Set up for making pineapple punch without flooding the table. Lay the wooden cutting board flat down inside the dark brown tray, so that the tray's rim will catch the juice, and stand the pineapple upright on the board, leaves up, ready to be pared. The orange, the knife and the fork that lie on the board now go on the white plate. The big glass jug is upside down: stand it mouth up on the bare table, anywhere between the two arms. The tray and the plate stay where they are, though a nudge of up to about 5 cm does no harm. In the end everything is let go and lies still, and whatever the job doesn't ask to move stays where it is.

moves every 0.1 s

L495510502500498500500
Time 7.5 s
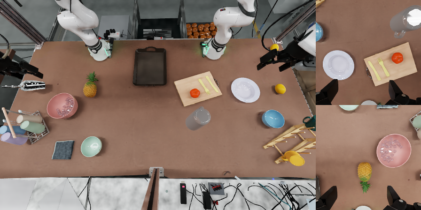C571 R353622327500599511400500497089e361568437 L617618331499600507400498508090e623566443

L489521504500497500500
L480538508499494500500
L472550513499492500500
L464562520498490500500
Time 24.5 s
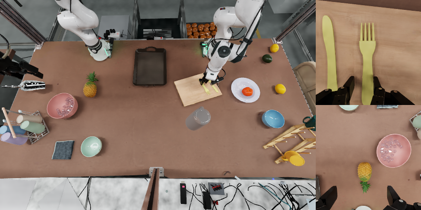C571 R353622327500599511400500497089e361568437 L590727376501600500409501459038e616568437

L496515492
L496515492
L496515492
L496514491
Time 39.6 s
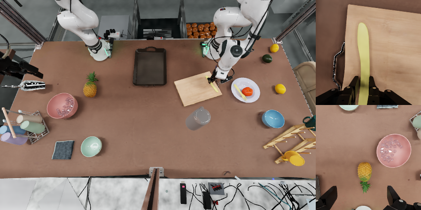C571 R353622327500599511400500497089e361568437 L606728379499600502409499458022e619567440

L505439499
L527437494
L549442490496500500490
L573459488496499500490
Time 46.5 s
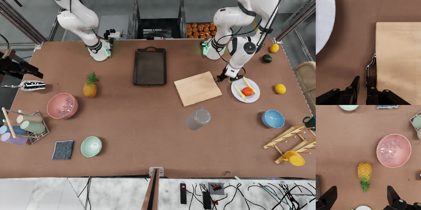C571 R353622327500599511400500497089e361568437 L623724380500600501405501470017e624566448

L496506492
L496504491
L496504491
L497504492
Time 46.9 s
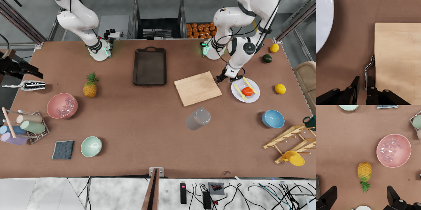C571 R353622327500599511400500497089e361568437 L622725379500600500405500469017e624566447

L498504494
L500503496
L502502498
L503501500
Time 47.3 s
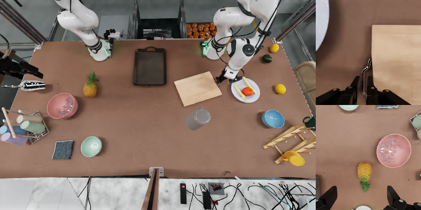C571 R353622327500599511400500497089e361568437 L621726377500600501405500469017e623566444

L502499501
L502498501
L501498501
L500498501
L500498501
L500498501
L500498501
L501498501
L501498501
L501498501
L501498501
L501498501
L501498501
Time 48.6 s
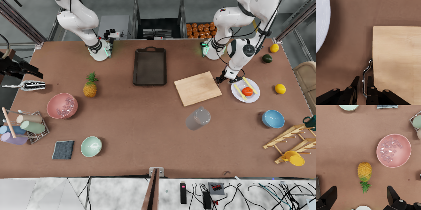C571 R353622327500599511400500497089e361568437 L622726377500600501405500469017e623566444

L501499502
L501500503
L501500503
L500500503
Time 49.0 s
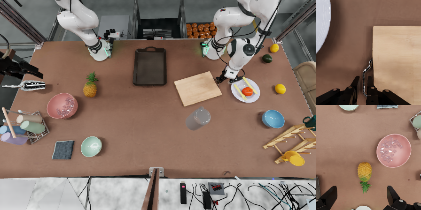C571 R353622327500599511400500497089e361568437 L622725377500600501405500469017e623566444

hold
hold
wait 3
L500503502
L500506505
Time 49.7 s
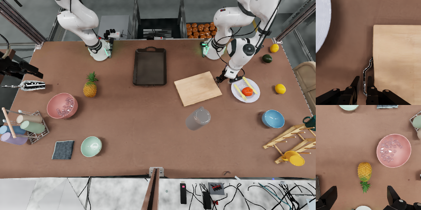C571 R353622327500599511400500497089e361568437 L622726378500600501405500469017e623566445

L501509507
L501511507
L501513505
L501515502
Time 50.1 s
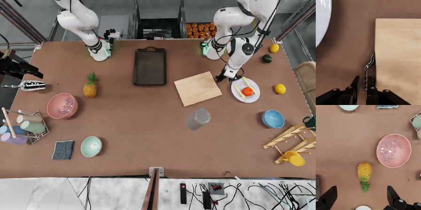C571 R353622327500599511400500497089e361568437 L622727381500600501405500469017e623566444

L501517500
L500519498
L500519497
L500518497
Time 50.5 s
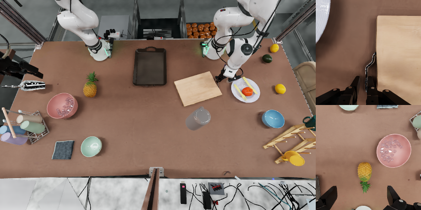C571 R353622327500599511400500497089e361568437 L622729381500600500405500469017e623567441

L500517496
L500516495
L500513494
L500512494
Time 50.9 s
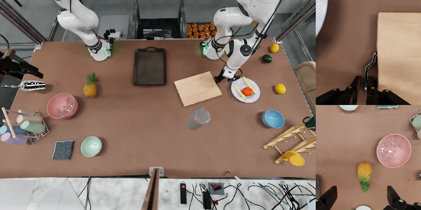C571 R353622327500599511400500497089e361568437 L622731382499600501405500469017e623567438

L500510493
L500509493
L500509493
L500509493
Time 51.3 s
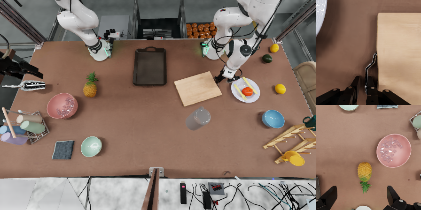C571 R353622327500599511400500497089e361568437 L622732381500600500405500470017e624567437

L500509494
L499508496
L499506498
L498503500
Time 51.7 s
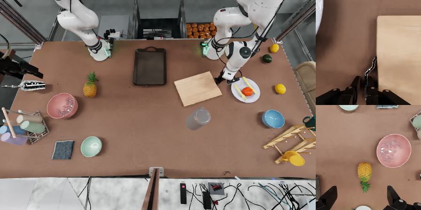C571 R353622327500599511400500497089e361568437 L622733380500600500405500470017e624568434

L498501501
L498501501
L498501501
L498501501500500500483
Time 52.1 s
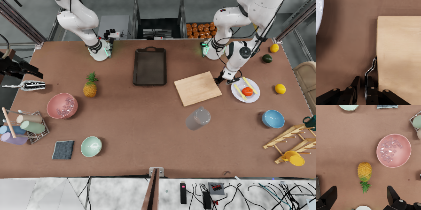C571 R353622327500599511400500497089e361568437 L622733380500600500405500470017e624568434

L498501501500500500483
L498501501500499500483
L499501503500499500494
L499501503500499500494
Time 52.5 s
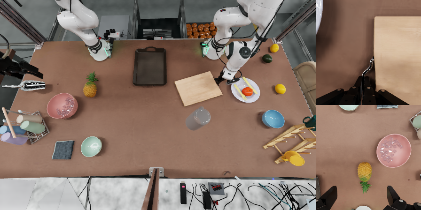C571 R353622327500599511400500497089e361568437 L622733379500600500405500470007e624568434

L499501503500499500494
L499501503
L499502503
L499501503
L499501503
L498490503501499497494
L497479503502499494494
L496465504503499491494
L496452503503499489494
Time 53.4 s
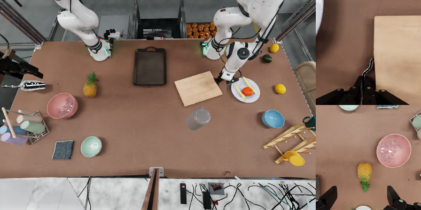C571 R353622327500599511400500497089e361568437 L622731380505600504405506469007e624568437

L493437501502500487494
L491427500501500485494
L484417498501501483494
L479412496501501481494
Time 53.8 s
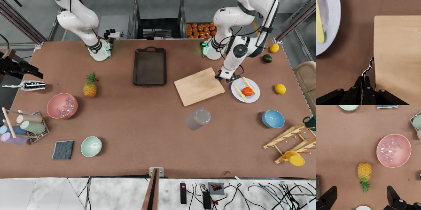C571 R353622327500599511400500497089e361568437 L620715380520597511407522470007e621566453

L471408493502501479494
L464407491503501478494
L456409488504501477494
L450413486505501477494
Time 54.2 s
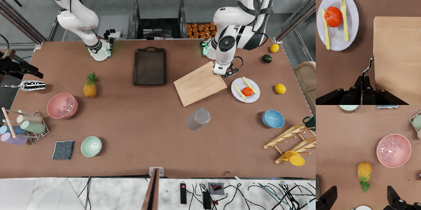C571 R353622327500599511400500497089e361568437 L611690377542590515415545472007e618566461

L443419483506501477494
L439426481508500477494
L433434479510500477494
L428440476511499477494
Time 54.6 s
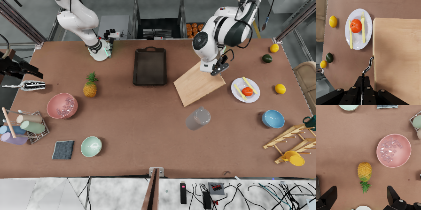C571 R353622327500599511400500497089e361568437 L595668372563575518429566476007e612567448

L422447475511499477494
L417452474511498477494
L414460474511498478494
L433473482508498485494
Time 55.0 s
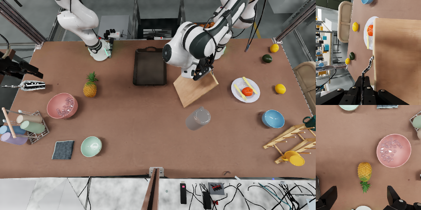C571 R353622327500599511400500497089e361568437 L575655364580556523447583482007e601578419

L434478485508498487494
L449485492506498492494
L446479494506499491494
L445473496506500490494
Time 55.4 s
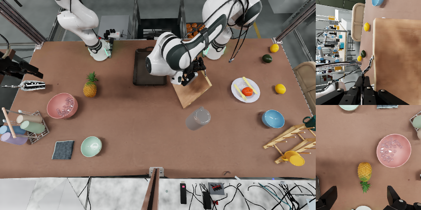C571 R353622327500599511400500497089e361568437 L563650358586543527460590484007e587594406

L453475500506500492494
L473463515505500495494
L493450529505499499494
L504439542505505502494
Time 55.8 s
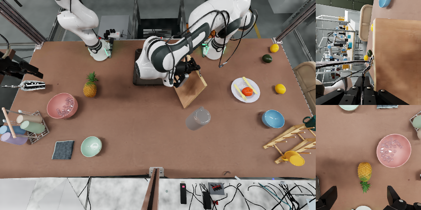C571 R353622327500599511400500497089e361568437 L555646358589536528467593485007e576605405

L510426555504510502494
L497431575505523502494
L484441591505534500494
L472457599505544498494
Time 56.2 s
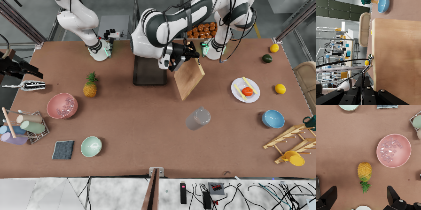C571 R353622327500599511400500497089e361568437 L550634371591540512460591491007e580593414

L467469601504548496494
L465477597504549495494
L467479589503548494494
L465477579501547494494
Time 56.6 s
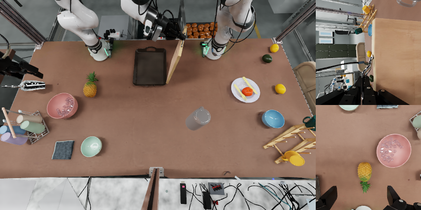C571 R353622327500599511400500497089e361568437 L533633399586541470461591511007e580583431

L463475573501546495494
L458474569500545495494
L454473567500544495494
L450471565499543495494
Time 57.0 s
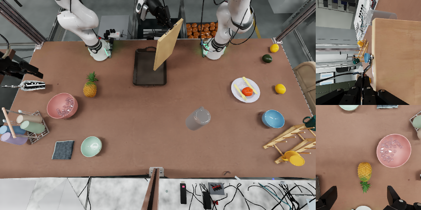C571 R353622327500599511400500497089e361568437 L516632419564541435469591526007e578581442

L447472564499542494494
L444473563499541494494
L442476563499540494494
L442477562499539494494
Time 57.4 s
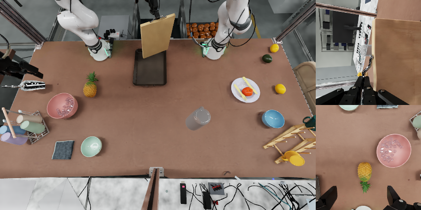C571 R353622327500599511400500497089e361568437 L495630436532540414482592536007e575582451

L444477561498537494494
L454483552498532494494
L465489544498526495494
L483496529497517495494
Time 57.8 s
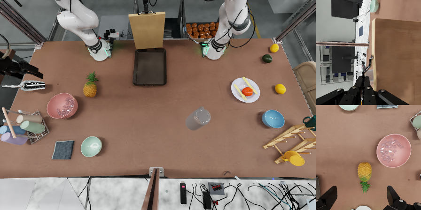C571 R353622327500599511400500497089e361568437 L478632450504541409493591540007e573584455

L496500517496510495494
L505495510496506495494
L508487508495505496494
L509480507495504497494
